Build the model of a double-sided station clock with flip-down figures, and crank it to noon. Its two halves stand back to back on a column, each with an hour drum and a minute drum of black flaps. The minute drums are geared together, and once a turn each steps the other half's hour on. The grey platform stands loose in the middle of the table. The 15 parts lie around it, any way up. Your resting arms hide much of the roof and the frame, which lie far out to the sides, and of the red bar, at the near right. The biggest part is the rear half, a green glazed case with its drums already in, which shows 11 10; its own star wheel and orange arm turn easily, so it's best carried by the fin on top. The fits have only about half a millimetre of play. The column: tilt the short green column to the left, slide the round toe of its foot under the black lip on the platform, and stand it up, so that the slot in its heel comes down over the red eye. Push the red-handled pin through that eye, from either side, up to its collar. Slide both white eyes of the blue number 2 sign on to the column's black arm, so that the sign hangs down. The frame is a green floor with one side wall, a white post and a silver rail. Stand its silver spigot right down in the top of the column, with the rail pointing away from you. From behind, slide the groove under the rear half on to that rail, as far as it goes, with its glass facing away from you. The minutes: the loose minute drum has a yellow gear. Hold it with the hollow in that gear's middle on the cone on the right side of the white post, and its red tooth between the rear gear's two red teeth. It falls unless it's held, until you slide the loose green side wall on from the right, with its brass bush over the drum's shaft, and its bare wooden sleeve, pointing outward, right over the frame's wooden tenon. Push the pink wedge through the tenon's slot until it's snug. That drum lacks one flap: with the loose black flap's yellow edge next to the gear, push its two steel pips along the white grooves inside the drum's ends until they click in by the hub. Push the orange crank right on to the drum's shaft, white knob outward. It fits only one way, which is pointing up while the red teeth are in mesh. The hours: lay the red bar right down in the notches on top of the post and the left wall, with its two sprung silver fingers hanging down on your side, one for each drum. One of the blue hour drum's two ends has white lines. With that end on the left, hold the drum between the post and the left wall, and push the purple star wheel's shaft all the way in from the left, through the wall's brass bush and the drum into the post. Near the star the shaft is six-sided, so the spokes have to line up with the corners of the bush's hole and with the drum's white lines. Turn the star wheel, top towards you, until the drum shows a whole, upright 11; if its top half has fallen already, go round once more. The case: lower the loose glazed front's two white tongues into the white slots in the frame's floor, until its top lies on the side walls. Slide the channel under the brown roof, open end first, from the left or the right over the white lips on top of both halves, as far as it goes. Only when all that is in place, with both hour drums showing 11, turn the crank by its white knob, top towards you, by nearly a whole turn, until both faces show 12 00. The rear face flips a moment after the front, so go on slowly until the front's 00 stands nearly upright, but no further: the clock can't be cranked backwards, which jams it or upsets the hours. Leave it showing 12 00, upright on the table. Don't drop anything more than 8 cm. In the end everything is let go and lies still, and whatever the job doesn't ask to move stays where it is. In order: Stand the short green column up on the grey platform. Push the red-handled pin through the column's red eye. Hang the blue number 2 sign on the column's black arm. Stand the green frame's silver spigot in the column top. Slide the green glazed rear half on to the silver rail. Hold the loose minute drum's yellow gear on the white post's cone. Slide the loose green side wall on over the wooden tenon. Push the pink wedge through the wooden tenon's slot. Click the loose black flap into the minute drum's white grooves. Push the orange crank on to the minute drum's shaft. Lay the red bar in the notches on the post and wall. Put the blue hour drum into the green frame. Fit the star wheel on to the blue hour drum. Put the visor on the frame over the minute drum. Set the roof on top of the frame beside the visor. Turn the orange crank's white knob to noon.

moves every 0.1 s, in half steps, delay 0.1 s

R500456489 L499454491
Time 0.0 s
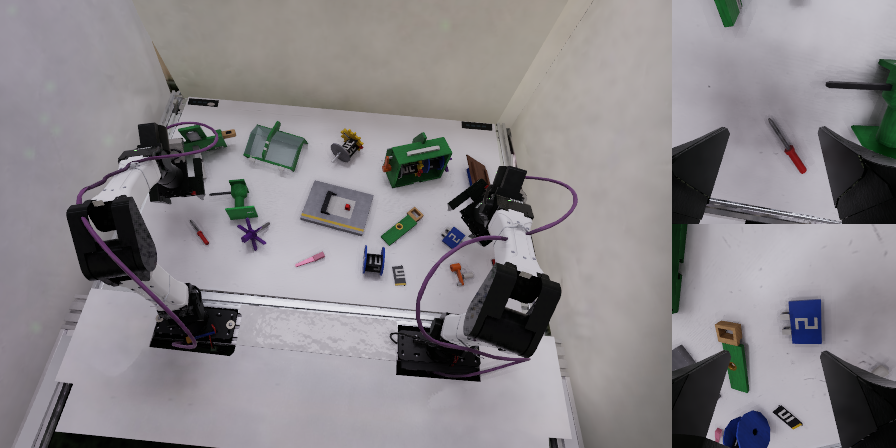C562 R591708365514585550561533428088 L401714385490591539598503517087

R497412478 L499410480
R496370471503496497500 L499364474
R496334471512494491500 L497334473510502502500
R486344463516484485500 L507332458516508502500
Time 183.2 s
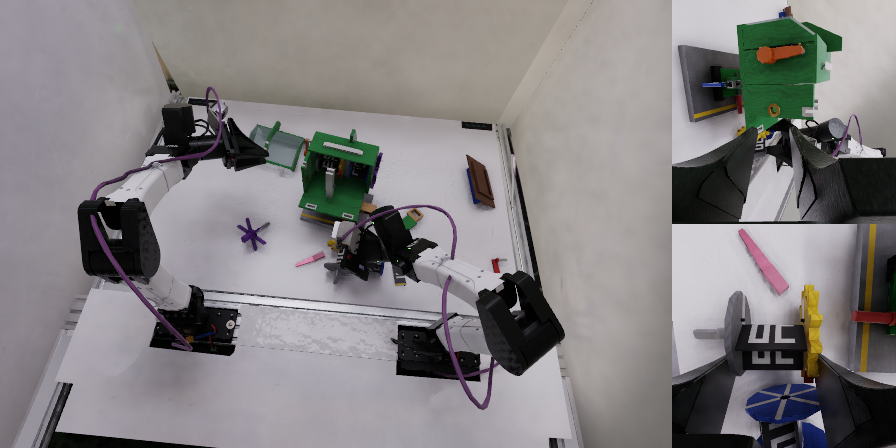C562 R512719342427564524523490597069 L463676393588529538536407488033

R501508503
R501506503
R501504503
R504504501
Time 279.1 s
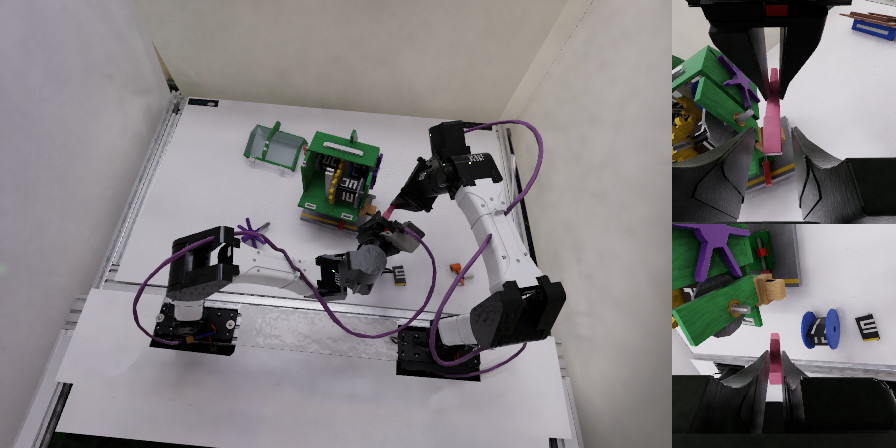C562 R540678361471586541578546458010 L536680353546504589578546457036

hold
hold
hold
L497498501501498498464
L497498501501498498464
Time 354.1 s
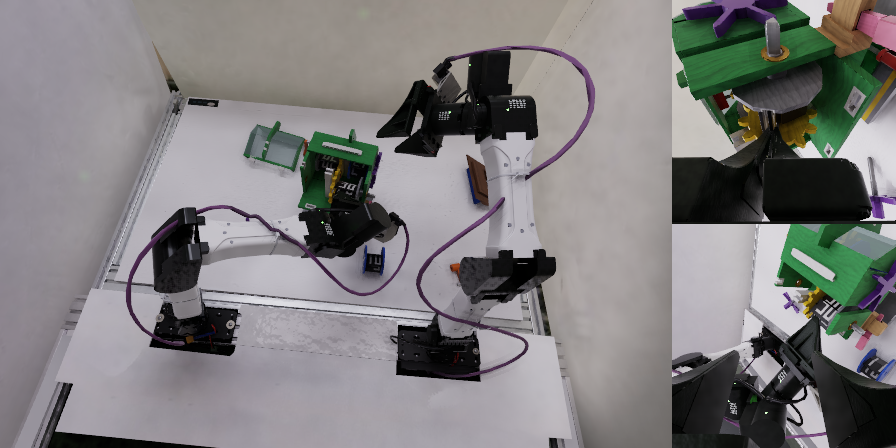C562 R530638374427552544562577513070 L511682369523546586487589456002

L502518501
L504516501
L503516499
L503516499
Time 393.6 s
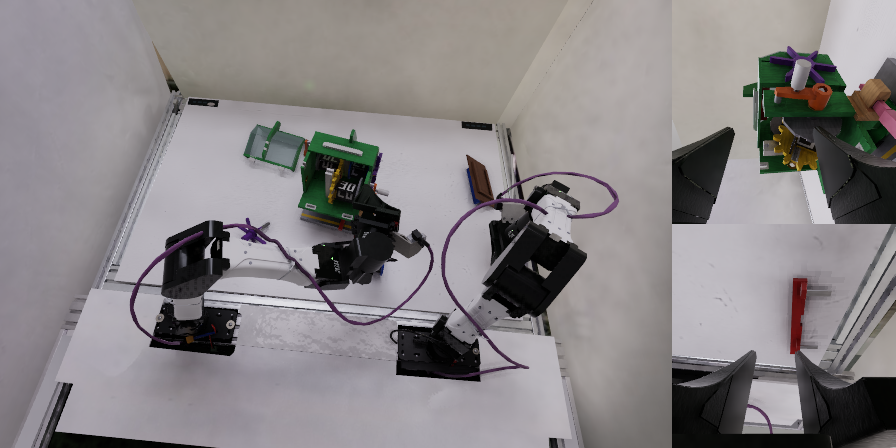C562 R614717336496600503600505498038 L526673360537512592511598483077

R524516494493496491500 L504480499470516483460
R515508493496496494500 L504478499476514485462
R510508491494496498500 L503470499475514480488
R508508490494496498500 L503478497476514483492
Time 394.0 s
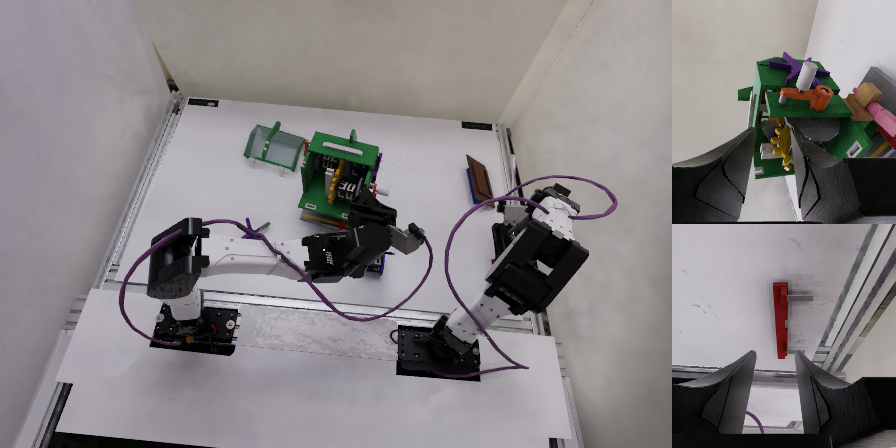C562 R617719336499600503600501498038 L525669360543518589517595473032

R506508489494496500500 L505486498475514487500
R505508491494496500500 L507492498480512491500
R503506492 L507492498482510491500
R502504494 L507492498483510489500
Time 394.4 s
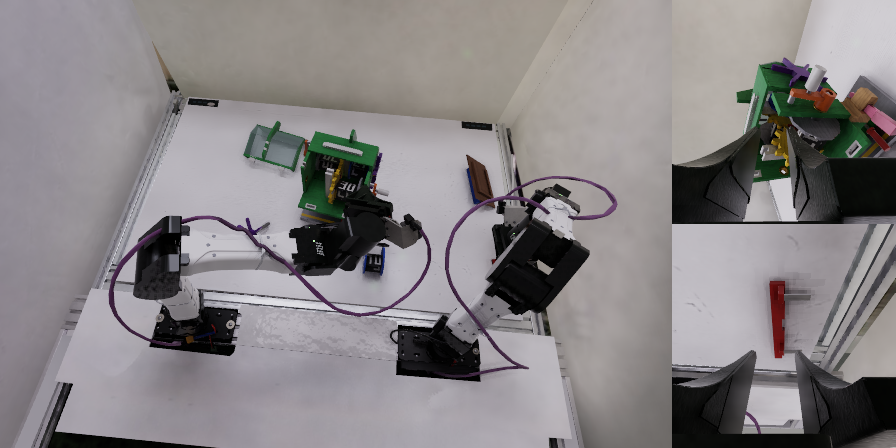C562 R618720335500600501600500499038 L524666360548522585522590463028

L505488498483510489500
L504482499483510488500
L504476499483510488500
L506482500487508489500
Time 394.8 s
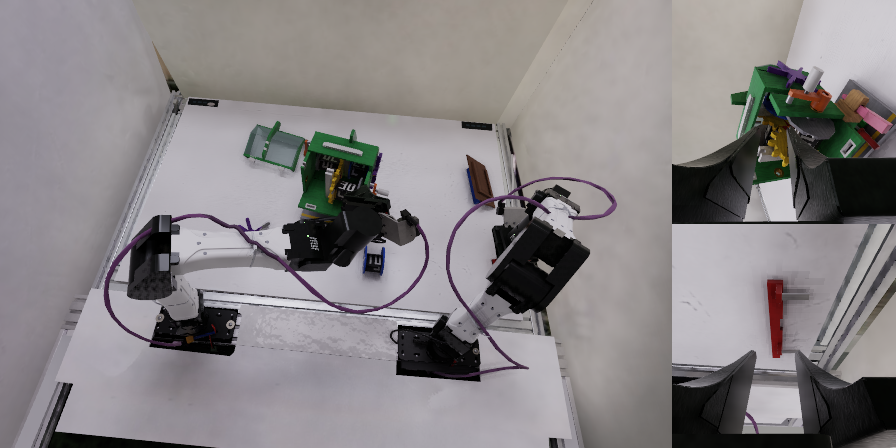C562 R618720335500600500600500500038 L524665359552526581525587457028

L506490500489506494500
L506498500492504497500
L508502501494504498500
L508498503
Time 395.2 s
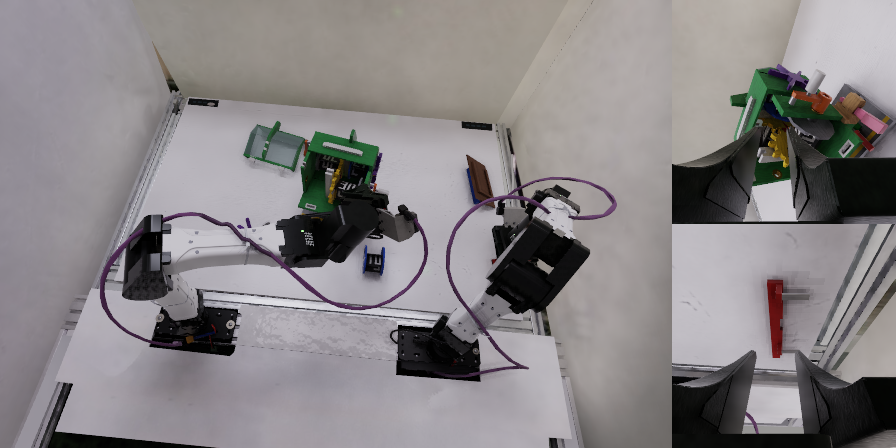C562 R618720335500600500600500500038 L524663359555527579526584453028

L508496503
L506496502
L504498501
L503502499
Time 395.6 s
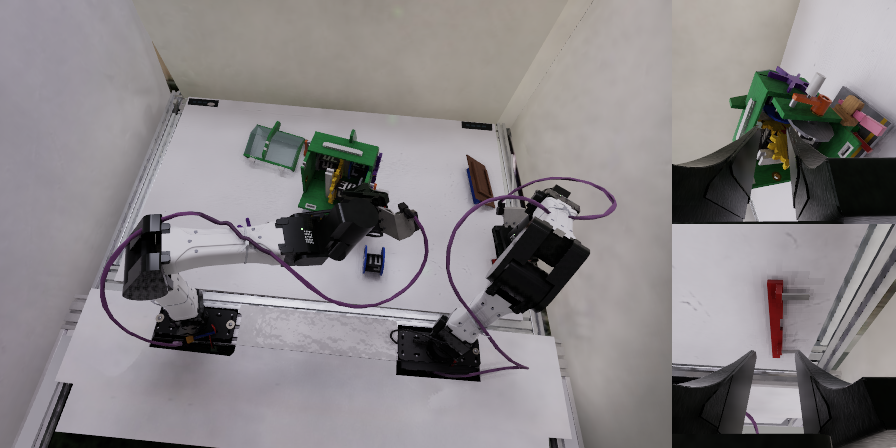C562 R618720335500600500600500500038 L525663359556527578527583452028

L502504501
hold
hold
hold
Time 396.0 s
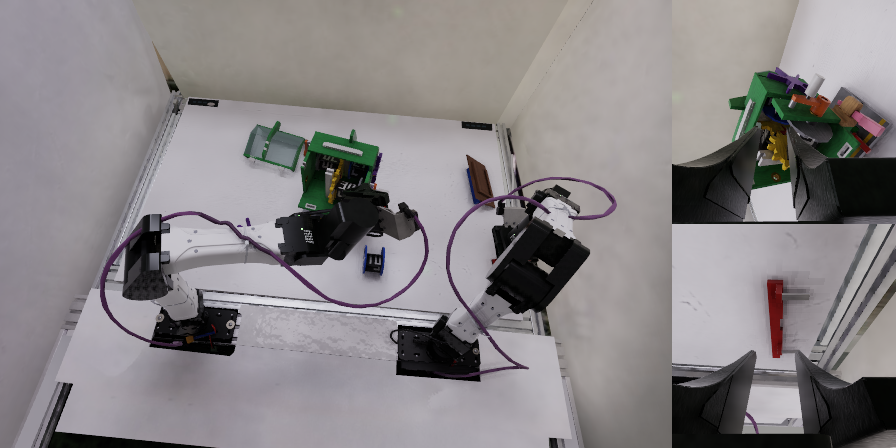C562 R618720335500600500600500500038 L525663359556528578527583451028

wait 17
R501510498
R501520496
R499530496
R500540494
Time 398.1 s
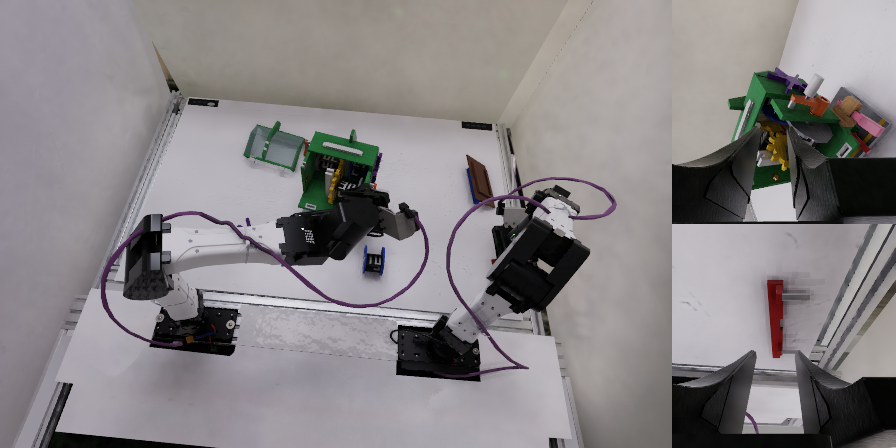C562 R618721335500600500600500500038 L525663359556528578527583451028

R499534496
R503532499
R504530501
R504532501
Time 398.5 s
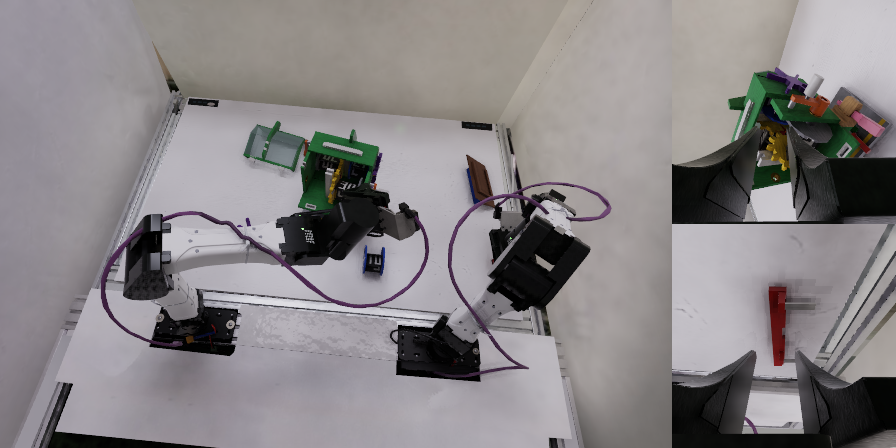C562 R618725334499600499600501500038 L525663359556528578527583451028

R503532499
R503530499
R503528499
R503526499
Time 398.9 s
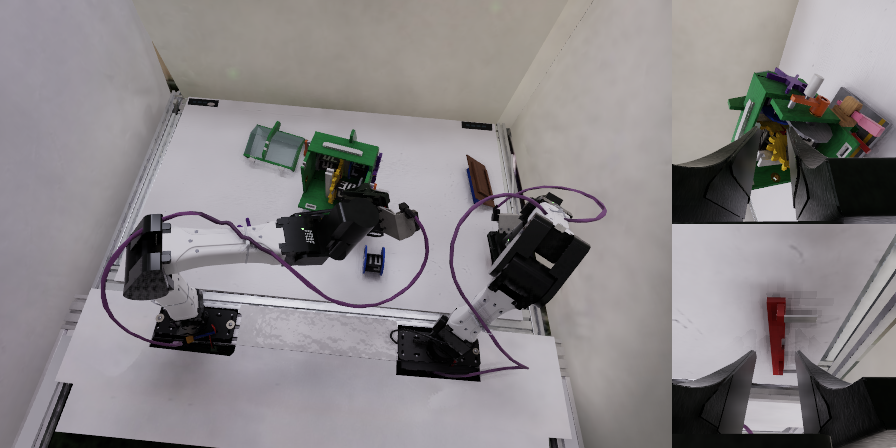C562 R618728334499600499600501500038 L525663359556528578527583451028

R503522499
R503516499
R503512499
R501510498
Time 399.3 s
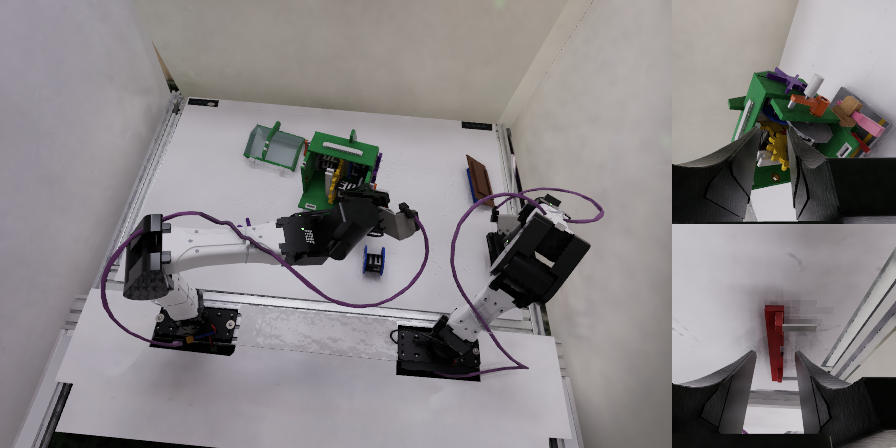C562 R618730335499600499600501500038 L525663359556528578527583451028

R499510496
R499510496
R499510496
R502504501
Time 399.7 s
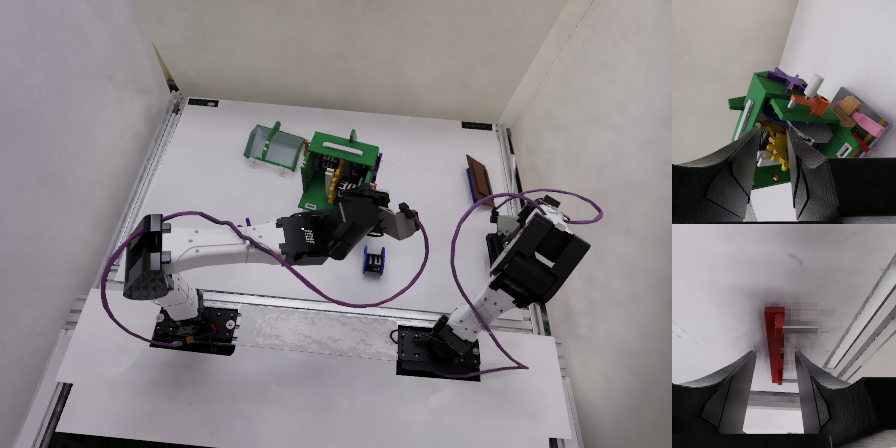C562 R618731334499600499600501500038 L525663359556528578527583451028

R501502503
hold
hold
hold
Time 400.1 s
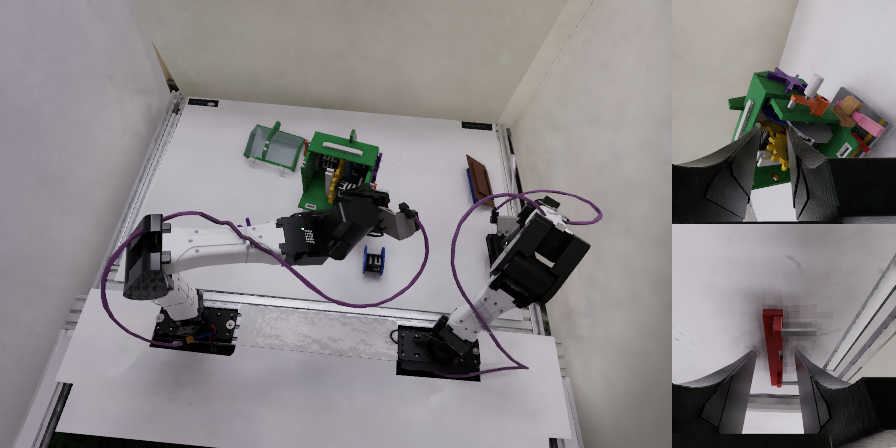C562 R618731334500600500600500500038 L525663359556528578527583451028

hold
R498500499498500499461
R498500499498500499461
R498500499498500499476
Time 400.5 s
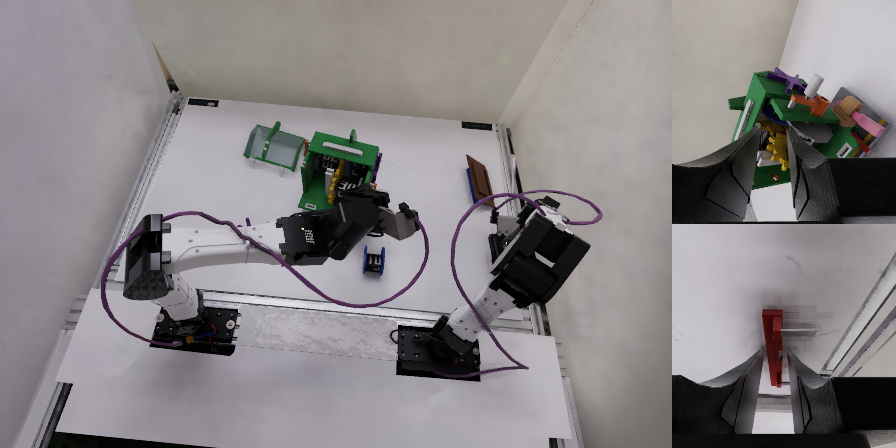C562 R618731334500600500600500500017 L525663359556528578527583451028

R499500497499502502491
R501500498499502502491
R501500498499502502491
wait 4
R500500500500500500527
R502500501500500500527
R502500501500500500524
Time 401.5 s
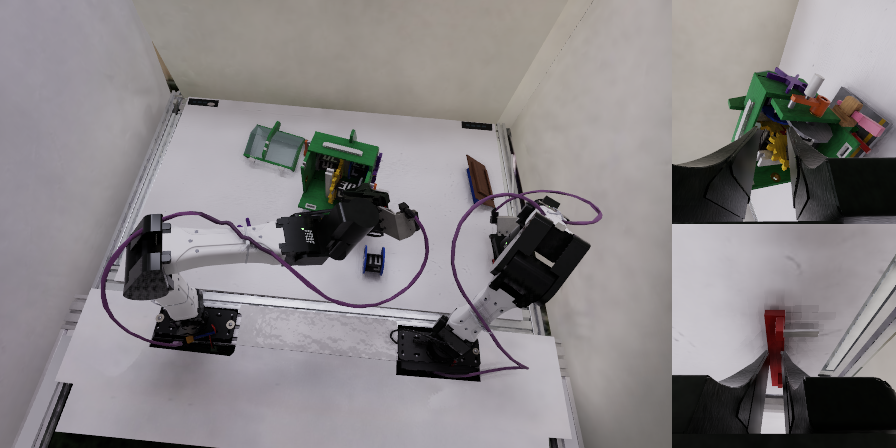C562 R618731334499600500600501499023 L525663359556528578527583451028

R504500501
R504500501
R504500501
R504500501
R503500503
R504476501
R504450501
R504426501
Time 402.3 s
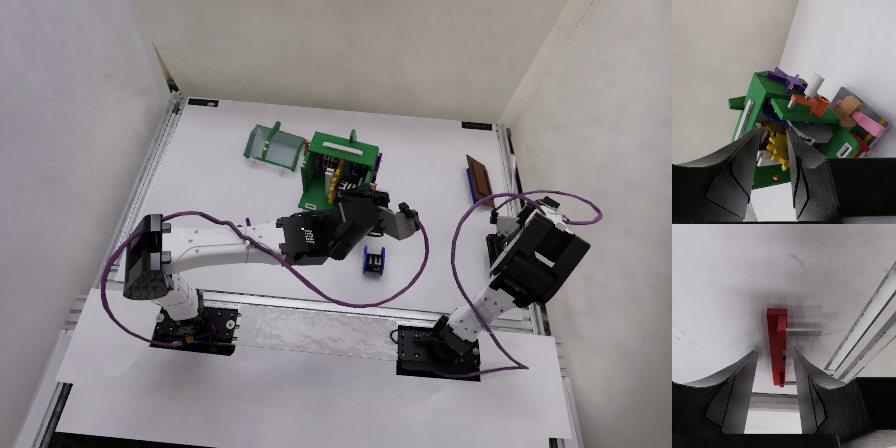C562 R618731334499600499600501499035 L525663359556528578527583451028

R501406504
R496422501
R491442495
R490466492
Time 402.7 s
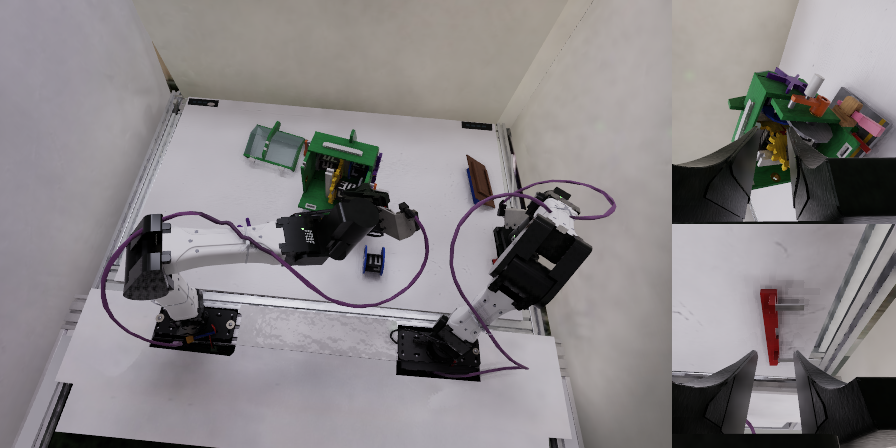C562 R620723335499600500600501499035 L525663359556528578527583451028

R491474495
R494476498
R496476501
R499478502504498495500
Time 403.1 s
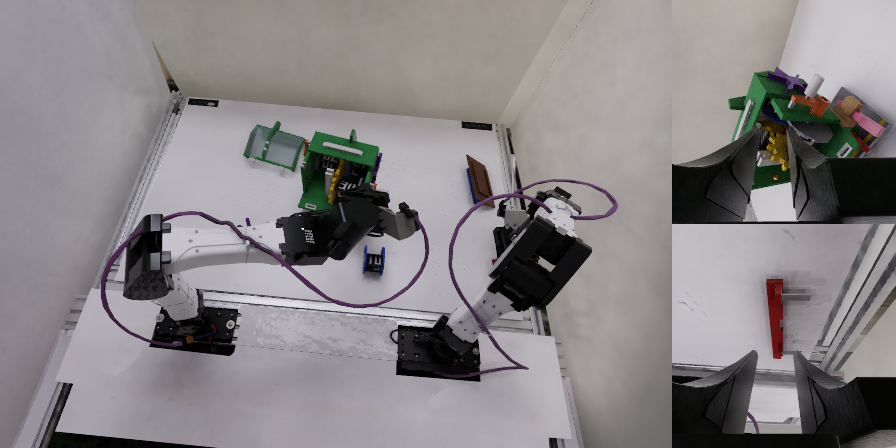C562 R619721334498600498600502499035 L525663359556528578527583451028

R501482504
R502490505
R501498503
hold
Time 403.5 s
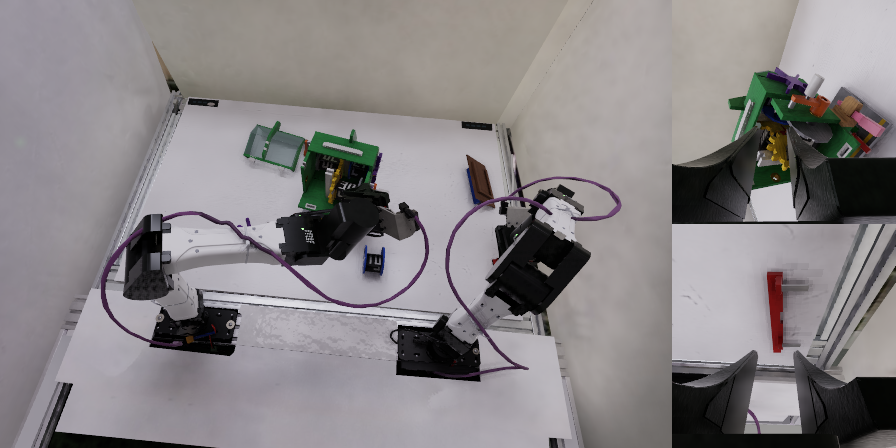C562 R619719334500600501600500499035 L525663359556528578527583451028

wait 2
R499512502
R497522503
R495532502
R495542502
R494550500
R494556498
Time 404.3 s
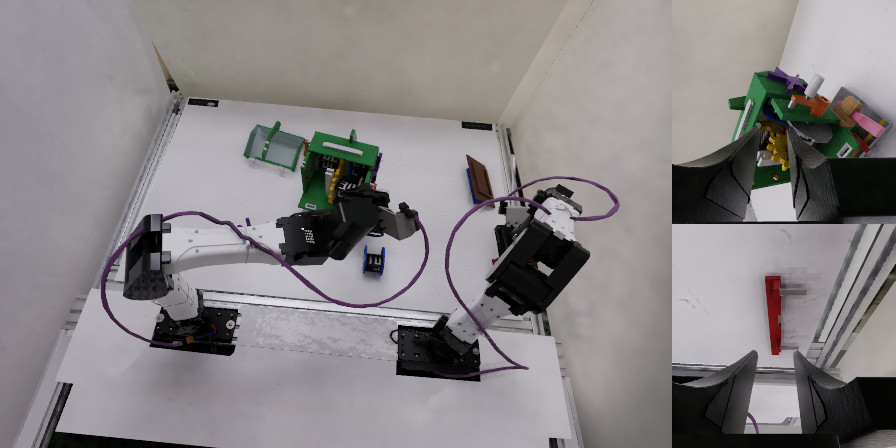C562 R619720335501600501600499499035 L525663359556528578527583451028

R494556498494500504500
R496554499494500504500
R494550498
R493548495
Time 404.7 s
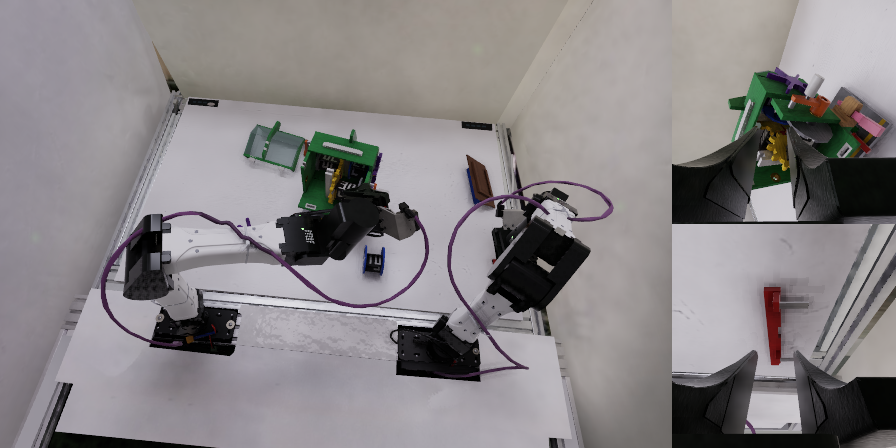C562 R619724335501600500600499499035 L525663359556528578527583451028

R491546495
R493548495
R493544495
R491538495
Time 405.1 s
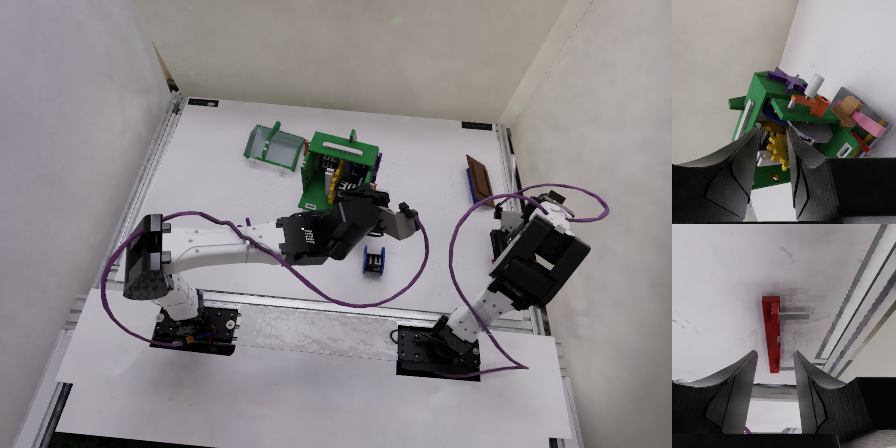C562 R619727335501600500600499500035 L525663359556528578527583451028

R492532493
R492528493
R490528492
R490528492
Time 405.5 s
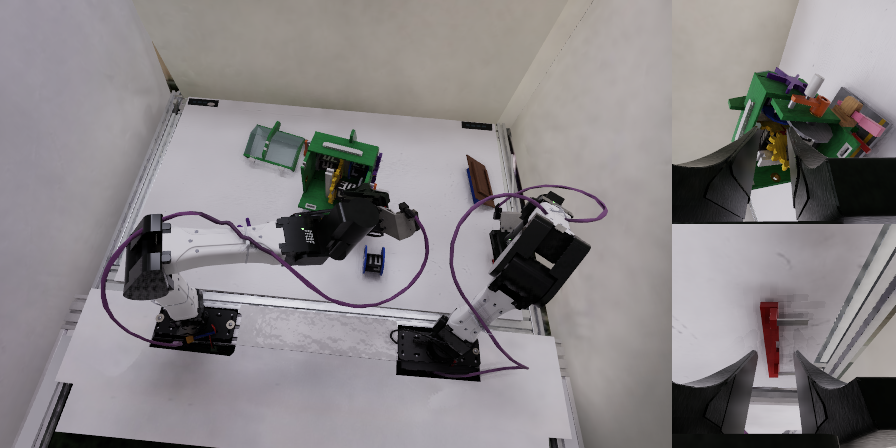C562 R619728335501600501600499500035 L525663359556528578527583451028

R490524492
R495516496
R498506499
hold
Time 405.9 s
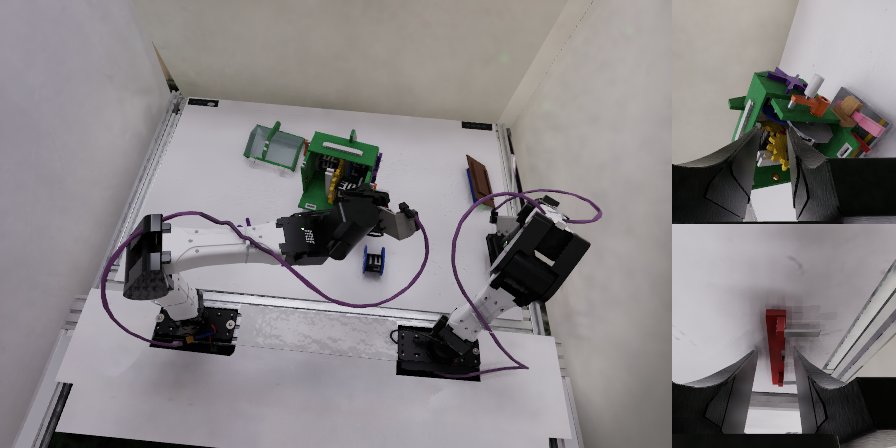C562 R618731334499600499600501500035 L525663359556528578527583451028

hold
hold
hold
R498498499500502500464
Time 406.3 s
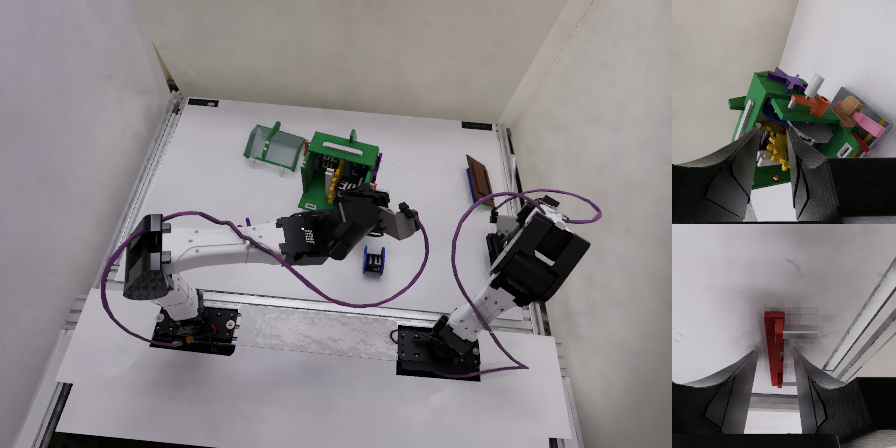C562 R618731334500600499600500500035 L525663359556528578527583451028

R498498499500502500464
R498498499500502500478
R498498499500500500489
R500498500500500500489
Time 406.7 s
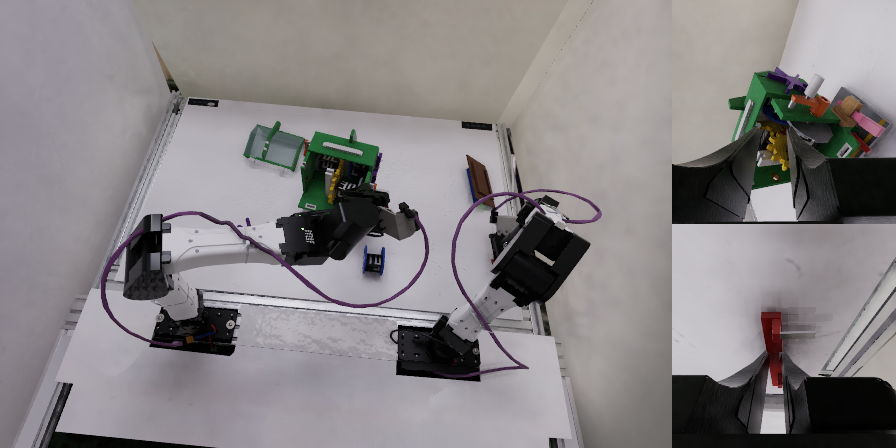C562 R618731334500600499600500499012 L525663359556528578527583451028

R500498500500500500489
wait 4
R498470499 L496496499490506492500
R496440501502502501490 L492490499478512484500
R478418509510508508490 L488484498470516477500
R465400521521512512490 L484478492466520471500
R461410526525514513490 L487476483469518474500
R444418526528516523490 L491484478466522475500
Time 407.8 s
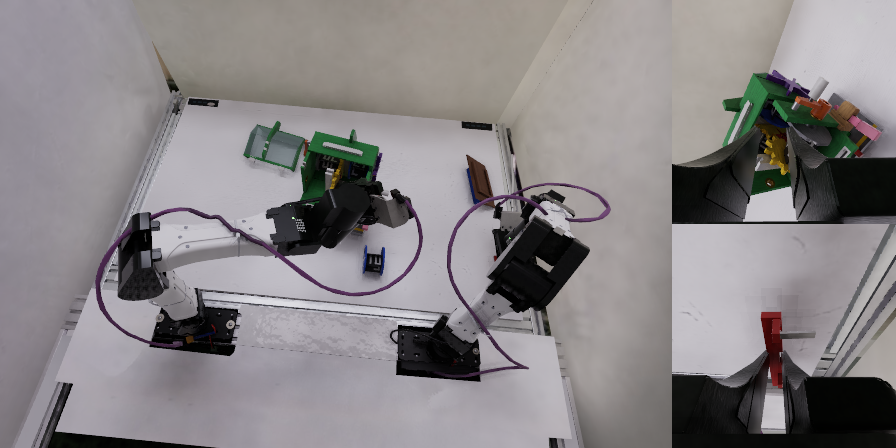C562 R616723335498600502600502496012 L523660362562529573533575442028

R433424531530518528490 L491498478463524478500
R440436530528516527490 L492504480468522482500
R437428535533518527490 L488500479467522480500
R433422538537520528490 L491498473465524479500
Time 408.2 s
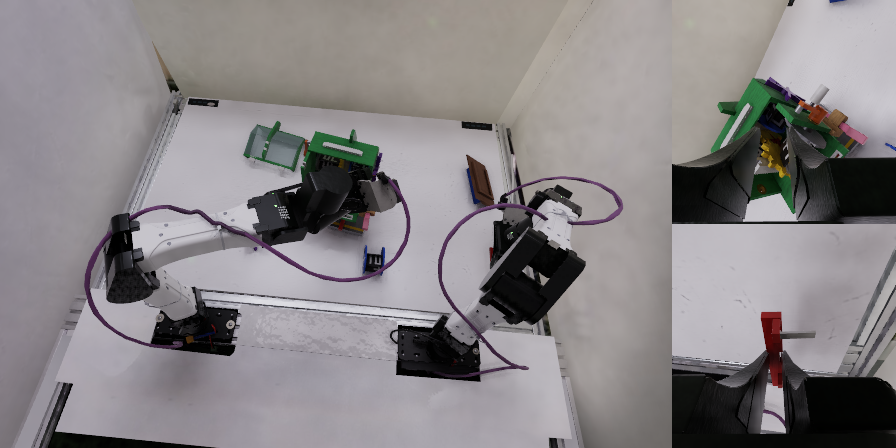C562 R608715336488599512598513488012 L522657363569529566538563432028

R442428537534518525490 L491506473468522482500
R437424539535518527490 L491506473466522481500
R432422541536518530490 L489508471464524481500
R440430538533516527491 L491510471467522484500
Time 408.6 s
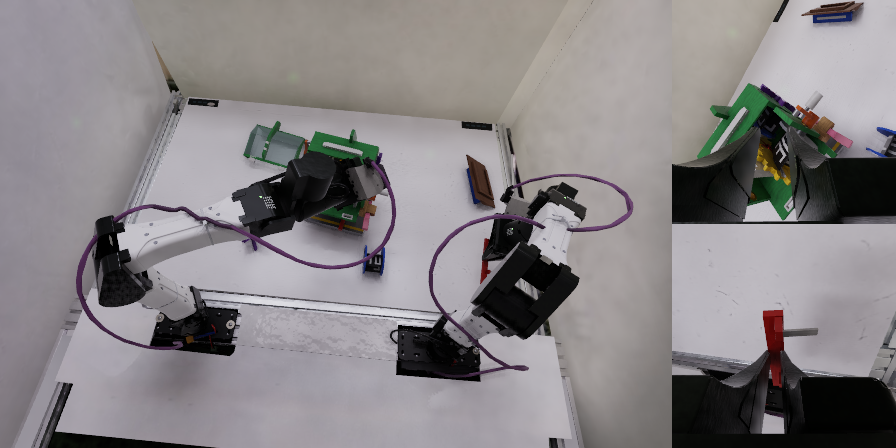C562 R600707340480595526595525481010 L521655362577528558540550423028

R435422538535518527491 L489506473466524481500
R431420539536520530491 L490502469463526480500
R437430535533516527491 L492504469466524481500
R430428534534516529491 L493500468465524479500
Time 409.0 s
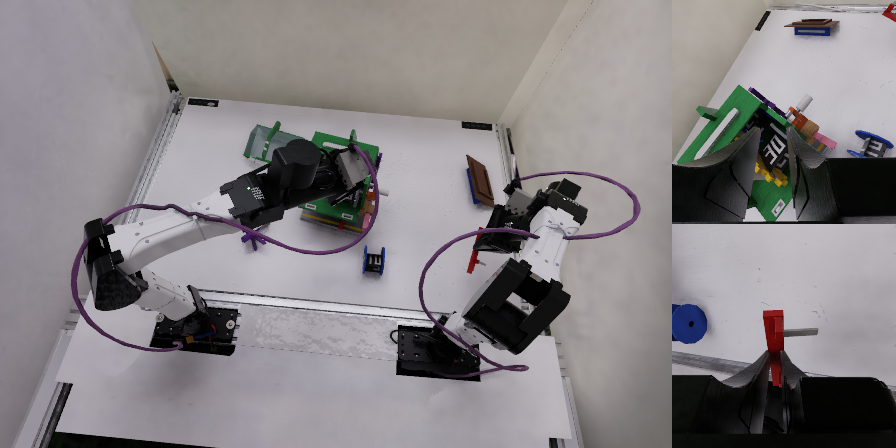C562 R592698344475588540590536477010 L519653363583527549539535415028

R428430534535518532491 L494498464466526477500
R437440533532516530491 L495496466470524478500
R438432537536516530491 L496488469468526476500
R436426541540518531491 L499482468467526473500
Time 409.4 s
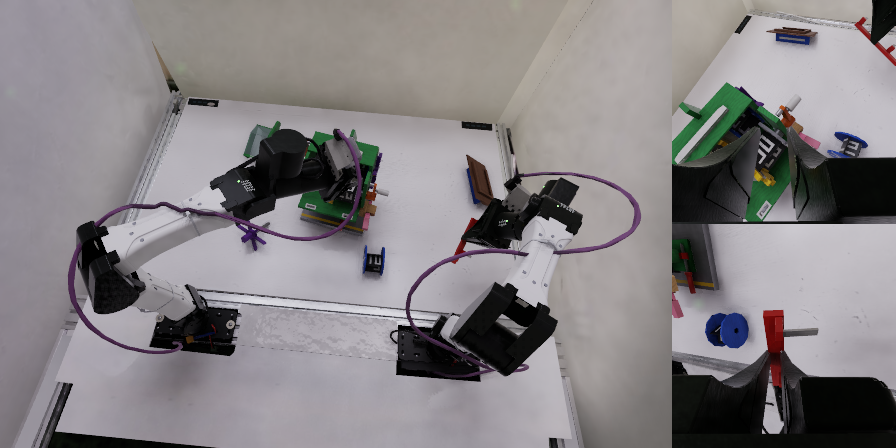C562 R583690346470580552583549474010 L517653363588526540536519409028

R443436539535514527491 L501484468471526475500
R441426540539516529491 L523482466471526475500
R441420545540518529491 L548480460470526472500
R449430541537516526491 L552482461473524475500
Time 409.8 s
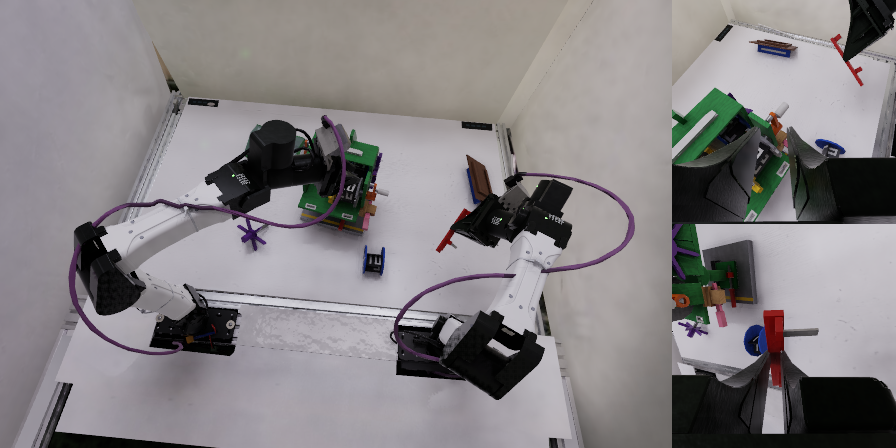C562 R575683349467569565574561473010 L518651362593520532531504405028

R446422542539516527491 L542492471478520484500
R446416544541518528491 L527492472487516489500
R453426541535514526491 L516482472493514491500
R452418540538518524491 L513480475496512492500
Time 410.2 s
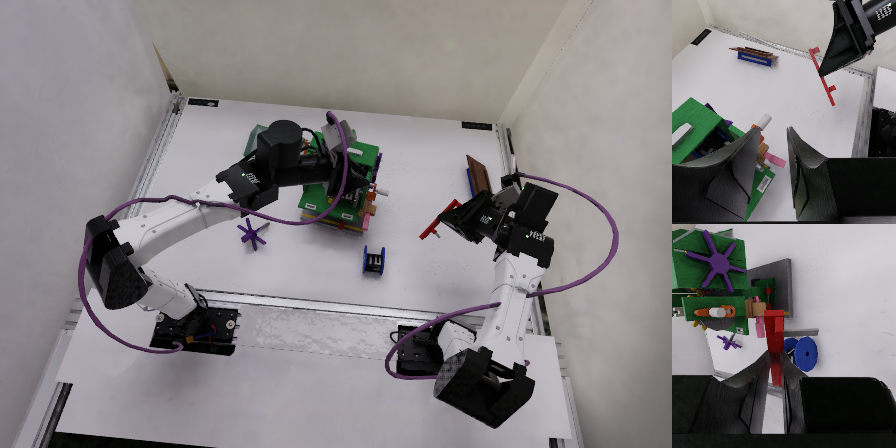C562 R565675352465556576564573476010 L523652361595517526527493404028

R458412546540522525491 L511484476498512495500
R464424542537522522491 L510488478498510495500
R465418543539524522491 L509492480499508497500
R473416546537528520491 L505496485499506497500
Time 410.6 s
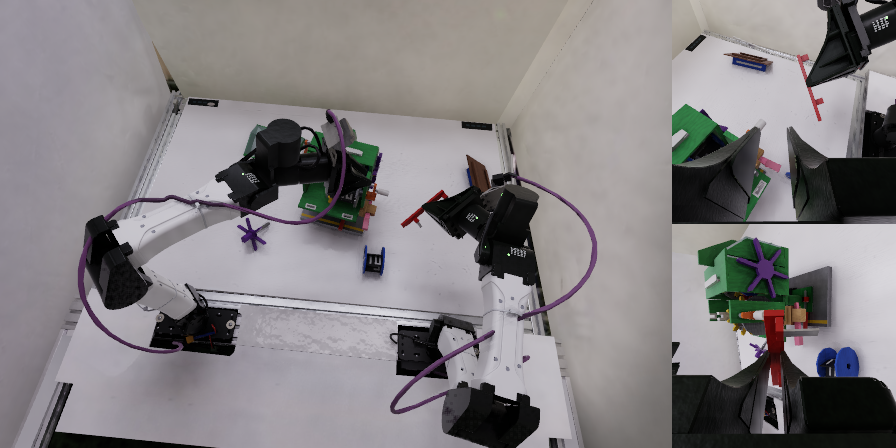C562 R556668355464542583554582481010 L523650359596514523524491403028

R471418545537526520491 L503500492
R488428538533522514491
R498432535531522513491
R501436532528522510491 L497504503
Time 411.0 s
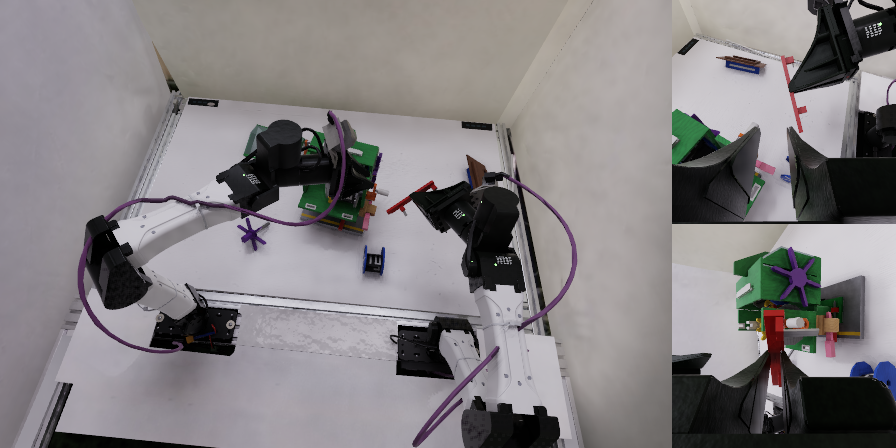C562 R549662358467532589545588485010 L524649357597513520522491403028

R494438528528518510491 L497504503
R492440523529514508491 L497504503
R498444523527516508491 L497504501
R501446522525514507491 L497504501
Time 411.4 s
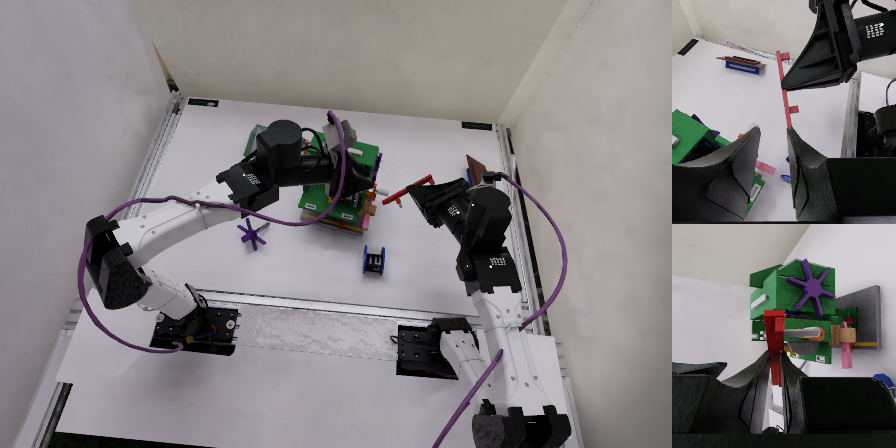C562 R546659360471526592540591487010 L524649357597513520522491403028

R500446519525514507491 L497504501
R500448519525512507491 L497504501
R498450516523512506491 L497504501
R503452514522510504491 L497504501
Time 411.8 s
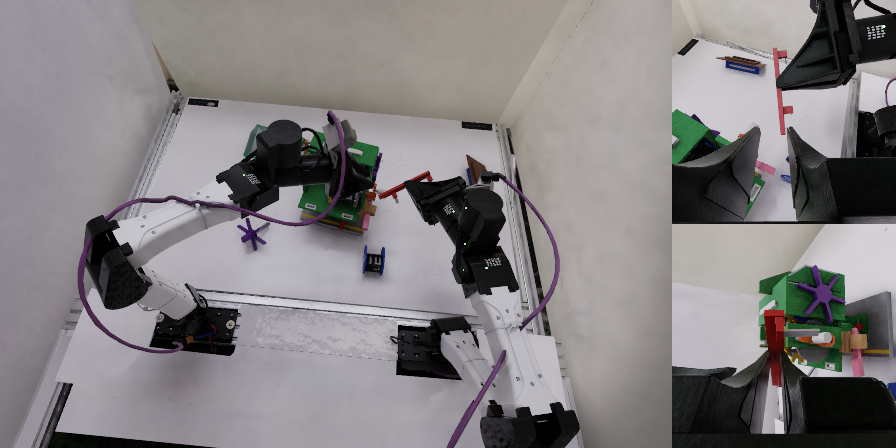C562 R545657361474522594538592489010 L524649357597513520522491403028

R506456513520508503491 L499504502
R509458512518506502491 L499504502
R507460509518504502491 L497504501
R505462508516504502491 L497504501
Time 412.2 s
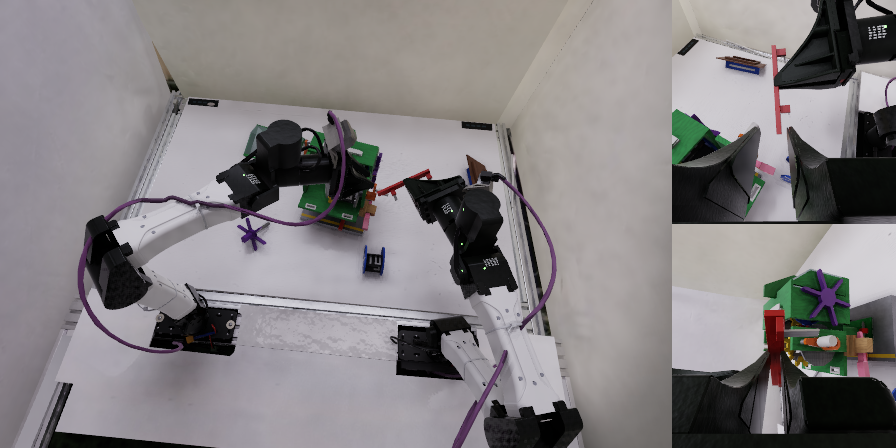C562 R544656362476520595537593490010 L524649357597513520522491403028

R505462508517504500491
R505466508515504501491
R504472506513502500491
R503480503509500499491
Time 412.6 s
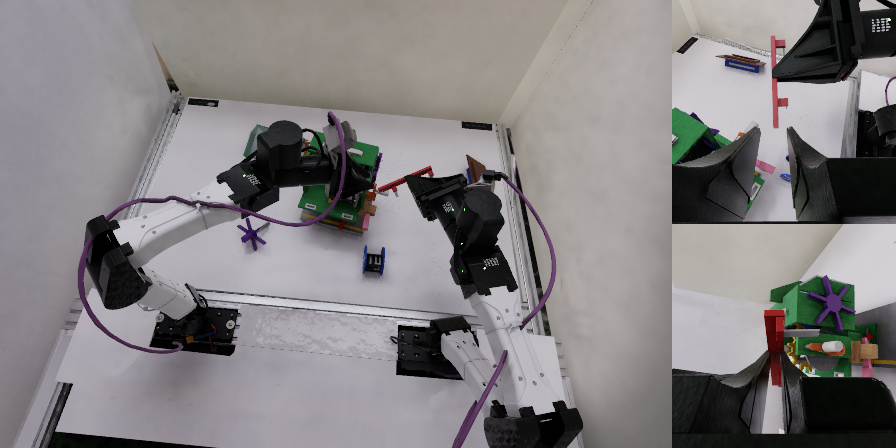C562 R545653363477516596536593493010 L524650357597514520522491403028

R501488503
R500494500
hold
hold
